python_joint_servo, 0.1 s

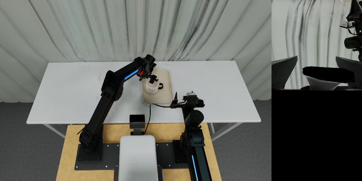R joints 0 0 0 -1 1 -1, 249 -251 254, 100 2 -6, -2 100 1, 84. L joints -35 144 123 -48 1 1, 464 -66 89, 25 -21 -94, 58 82 -3, 57. Camera -188 -3 1000, 52 2 -85, 1 -100 -1
right.servo_j([-0.001, 0.000, -0.002, -0.016, 0.013, -0.020])
right.gripper.move(0.084)
left.servo_j([-0.619, 2.516, 2.144, -0.845, 0.019, 0.010])
left.gripper.move(0.057)

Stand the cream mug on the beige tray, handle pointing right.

left.servo_j([-0.620, 2.490, 2.265, -1.002, 0.009, 0.012])
left.gripper.move(0.058)
